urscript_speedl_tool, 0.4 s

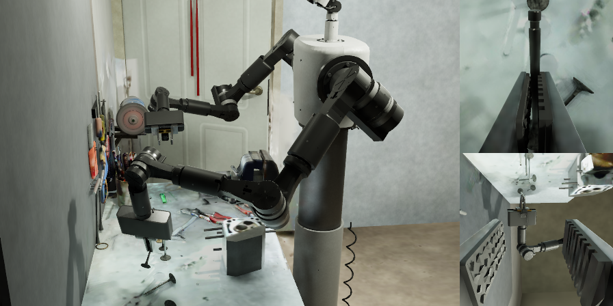R -231 630 1858, 13 40 -91, 99 -2 13, 38. L -229 793 1388, 4 92 38, 98 5 -21, 5. Camera 909, 0 34 94, 100 0 0

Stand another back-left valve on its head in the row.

speedl(in_tool([0.000, 0.000, 0.000, 0.00, 0.00, 0.00]), a=5) # right
rq_move(133) # right
speedl(in_tool([0.115, 0.007, 0.100, 0.33, 1.17, -0.31]), a=5) # left
rq_move(255) # left
